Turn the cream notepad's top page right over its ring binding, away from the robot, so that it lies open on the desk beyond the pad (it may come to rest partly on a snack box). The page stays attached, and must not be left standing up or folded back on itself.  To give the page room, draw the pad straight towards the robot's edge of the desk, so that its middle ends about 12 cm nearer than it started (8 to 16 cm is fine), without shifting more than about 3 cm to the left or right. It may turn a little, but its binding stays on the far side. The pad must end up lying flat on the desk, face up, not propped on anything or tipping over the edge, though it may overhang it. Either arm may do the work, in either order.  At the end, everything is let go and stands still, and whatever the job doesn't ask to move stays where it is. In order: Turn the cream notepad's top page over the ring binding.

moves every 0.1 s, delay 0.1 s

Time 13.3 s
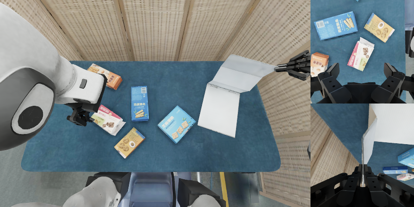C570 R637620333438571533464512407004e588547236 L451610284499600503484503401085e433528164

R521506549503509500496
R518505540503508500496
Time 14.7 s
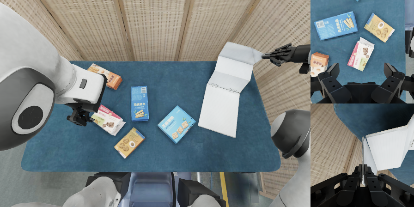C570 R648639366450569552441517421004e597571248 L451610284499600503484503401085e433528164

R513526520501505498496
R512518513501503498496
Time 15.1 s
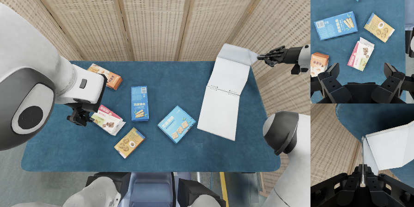C570 R649647370452570553438517423004e599578250 L451610284499600503484503401085e433528164

R509495507502502499516
R508493506503502499515
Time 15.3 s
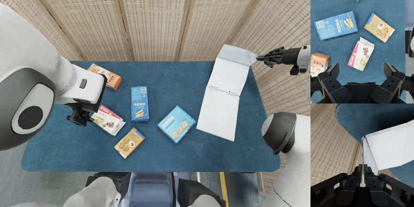C570 R650648370453570553438517423014e600580250 L451610284499600503484503401085e433528164

R507493506503502499506
R506495505
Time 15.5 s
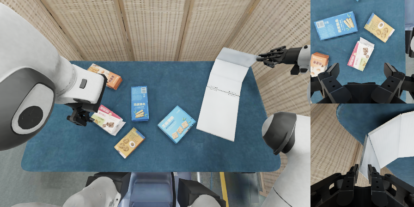C570 R650648371453570554438517424020e600580250 L451610284499600503484503401085e433528164

R504497504
R502499502
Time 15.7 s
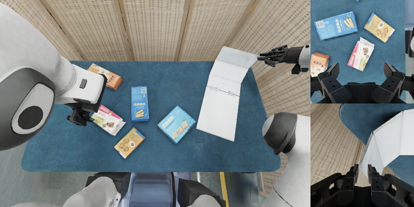C570 R651647371454569555437518424020e600580250 L451610284499600503484503401085e433528164

hold
hold
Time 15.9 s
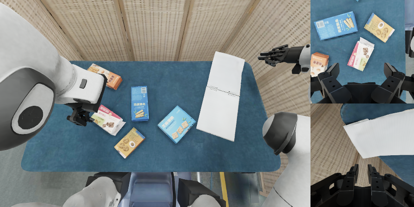C570 R651646372454569556437519425020e600580250 L451610284499600503484503401085e433528164

hold
hold
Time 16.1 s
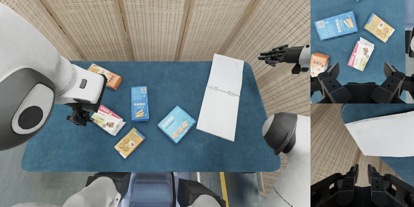C570 R651646372454569556436519425020e600580250 L451610284499600503484503401085e433528164

R503495496500499500515
R507490491500499500515
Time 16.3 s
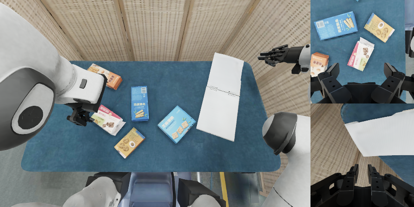C570 R651647372454569556436519425023e600580250 L451610284499600503484503401085e433528164

R513481484500499500517
R516473477499499500508
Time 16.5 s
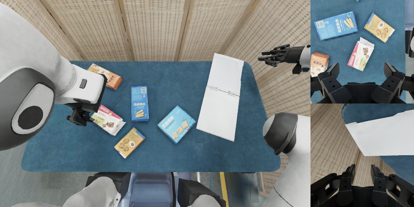C570 R653646371455569557436519426033e601580250 L451610284499600503484503401085e433528164

R510463466499498500505
R502457457
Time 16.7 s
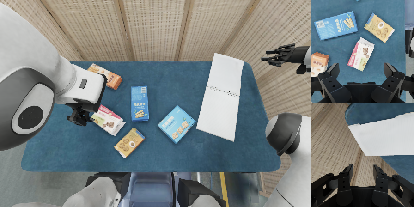C570 R657642369456568558435520427040e602577248 L451610284499600503484503401085e433528164

R488457449498497500500
R475460445498497501500
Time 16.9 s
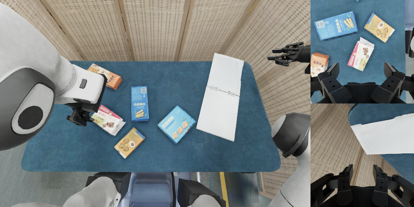C570 R659635365456568558435521427040e601572247 L451610284499600503484503401085e433528164

R472473454498497501500
R473485464498497501500
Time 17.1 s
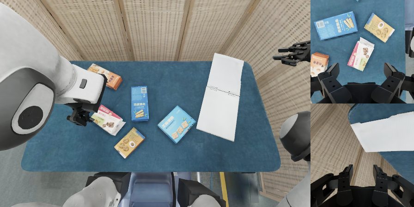C570 R658631362456569558435521427040e599566245 L451610284499600503484503401085e433528164

R478496472498497501500
R485502478497498500500
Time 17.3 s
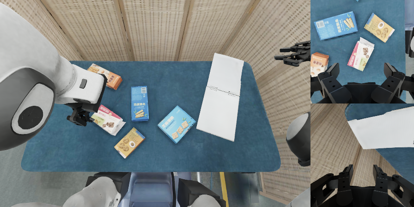C570 R654628358455568558436520426040e596560243 L451610284499600503484503401085e433528164

R489503481497498500500
R492502484
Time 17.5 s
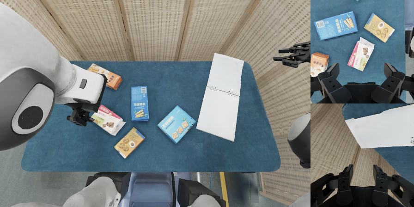C570 R654628357455568557436520426040e595559243 L451610284499600503484503401085e433528164

R493500486
R495502488
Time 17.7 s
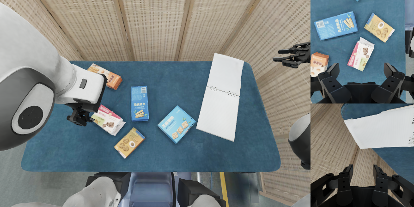C570 R652627356455569556437520425040e594557242 L451610284499600503484503401085e433528164

R497505491
R499506494
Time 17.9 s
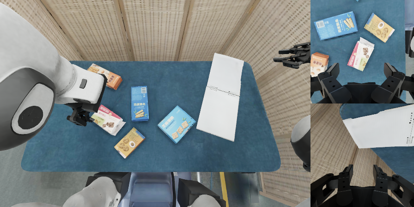C570 R652627355454569556437520425040e593556242 L451610284499600503484503401085e433528164

R500506498
R501503500
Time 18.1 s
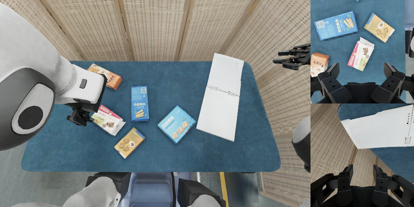C570 R651628353454569555437519425040e593555241 L451610284499600503484503401085e433528164

R501501502
R501499503
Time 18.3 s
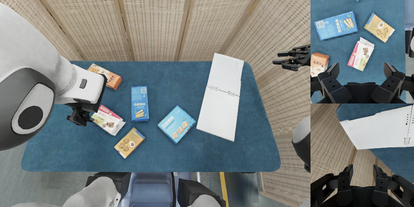C570 R651629353454569555437518425040e593555241 L451610284499600503484503401085e433528164

R501499503
R501499503
R502499503
R502499503
R502500502
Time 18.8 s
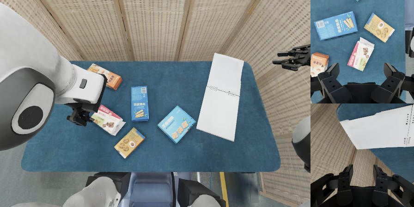C570 R651628353454569555437519424040e593555241 L451609284499600503484503401085e433528164

R502500502
R502501501
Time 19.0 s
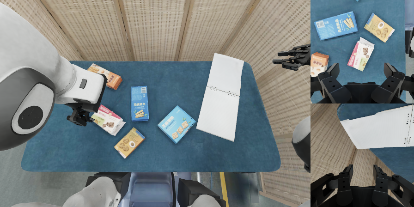C570 R651628353454569555437519424040e593555241 L451609284499600503484503401085e433528164

R502502501
R502502501
R501502501
R501502501
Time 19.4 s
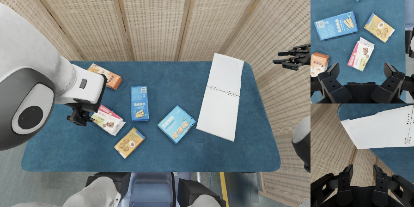C570 R652628354454569555437519424040e593556241 L451609284499600503484503401085e433528164

hold
hold
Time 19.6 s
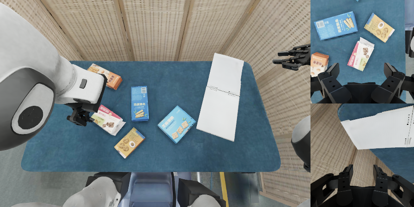C570 R652629354454570555437519424040e593556242 L451609284499600503484503401085e433528164

hold
hold
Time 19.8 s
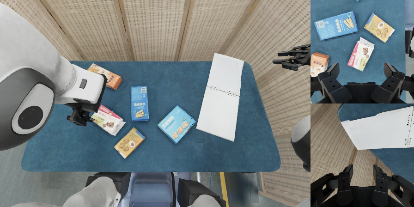C570 R652629354454570555437519424040e593556242 L451609284499600503484503401085e433528164

hold
hold
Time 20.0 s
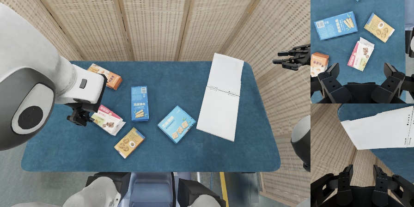C570 R652629354454570555437519424040e593556242 L451609284499600503484503401085e433528164

hold
hold
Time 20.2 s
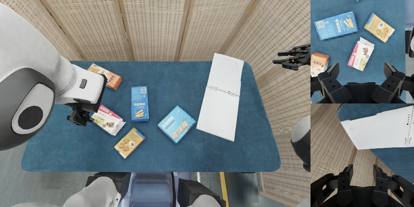C570 R652629354454570555437519424040e593556242 L451609284499600503484503401085e433528164

hold
hold
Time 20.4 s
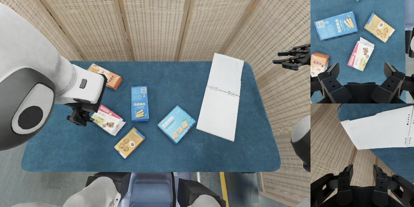C570 R652629354454570555437518424040e593556242 L451609284499600503484503401085e433528164

hold
hold
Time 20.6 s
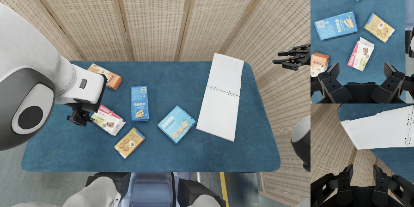C570 R652629354454570555437518424040e594556242 L451609284499600503484503401085e433528164

hold
hold
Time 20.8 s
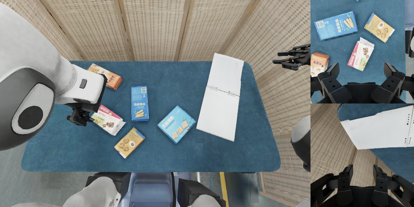C570 R652629354454569555437518424040e594556242 L451609284499600503484503401085e433528164

hold
hold
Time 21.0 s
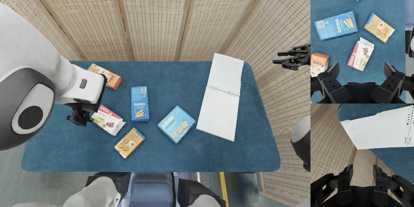C570 R652629354454569555437518424040e594556242 L451609284499600503484503401085e433528164

hold
hold
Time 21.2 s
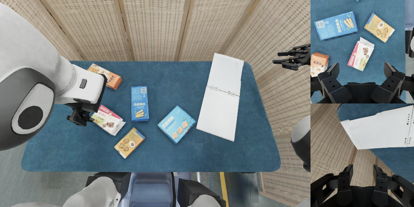C570 R652629354454569555437518424040e594556242 L451609284499600503484503401085e433528164

done
